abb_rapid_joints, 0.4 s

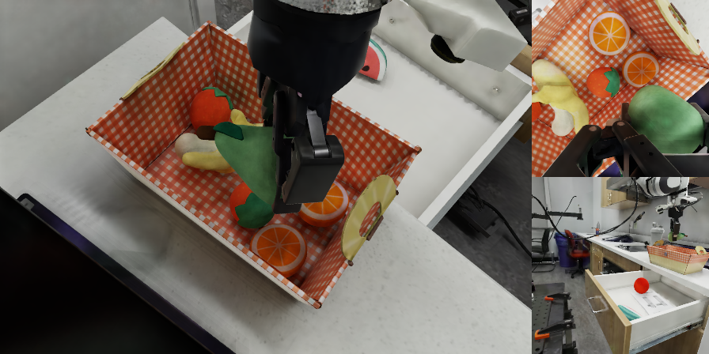R joints 10 35 -4 -76 9 126 36, 781 113 152, 23 12 -97, 52 82 22, 56. Camera 921 239 519, -32 -32 -89, -74 67 2
MoveAbsJ [9.9,35.5,-4.2,-76.3,9.3,125.9,35.6], vmax, fine, tool0;
g_MoveTo 55.7;

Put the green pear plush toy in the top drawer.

MoveAbsJ [9.8,30.8,-4.1,-80.8,9.6,124.4,35.0], vmax, fine, tool0;
g_MoveTo 15.3;
